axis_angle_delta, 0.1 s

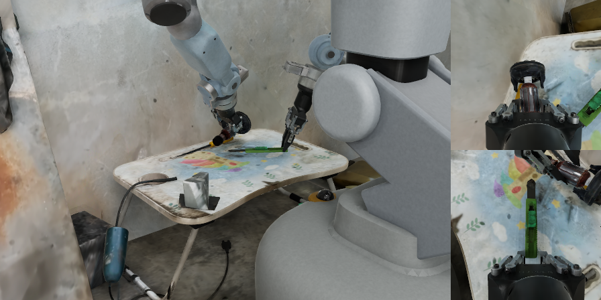R 414 -153 33, 18 30 -94, 84 -55 -1, 23. L 561 -69 60, 48 -50 -72, -88 -27 -40, 36. Camera -593 865 581, 73 -58 -37, -62 -78 0

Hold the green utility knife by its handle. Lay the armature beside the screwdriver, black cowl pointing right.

right position: 2.1 -0.2 -0.2; rotation: -0.03 -0.04 1.00 10.0; gripper: 0.0
left position: 2.0 -2.1 -1.0; rotation: 0.00 -0.08 -1.00 8.0; gripper: 0.0
